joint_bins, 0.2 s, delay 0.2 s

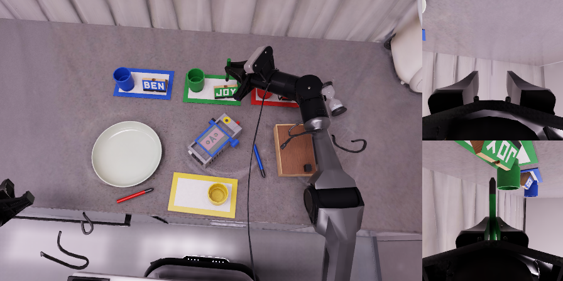R joints 7 143 -132 72 54 -84, 604 -61 136, 49 81 -33, -86 51 -1, 10. L joints 26 45 -44 0 39 0, 229 411 207, 74 36 -57, -44 90 -1, 35. Camera 152 -26 762, 35 1 -94, 5 -100 1

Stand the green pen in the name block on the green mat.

128 127 130 129 128 127 0 129 129 128 128 128 128 108
